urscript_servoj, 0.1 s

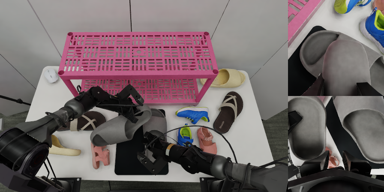R joints 60 80 -26 25 -3 -109, 167 -24 137, 37 59 -72, -44 -57 -69, 30. L joints -29 102 -62 -56 42 66, 299 11 166, 10 -67 -74, -83 -47 32, 23. Camera 2 -3 866, 46 -1 -89, 0 -100 1
servoj([1.0440, 1.3952, -0.4605, 0.4355, -0.0548, -1.9075]) # right
rq_move(178) # right
servoj([-0.4981, 1.7813, -1.0796, -0.9860, 0.7254, 1.1489]) # left
rq_move(197) # left

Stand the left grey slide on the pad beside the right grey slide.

servoj([1.0866, 1.4326, -0.4678, 0.5449, -0.2031, -1.9057]) # right
rq_move(179) # right
rq_move(255) # left
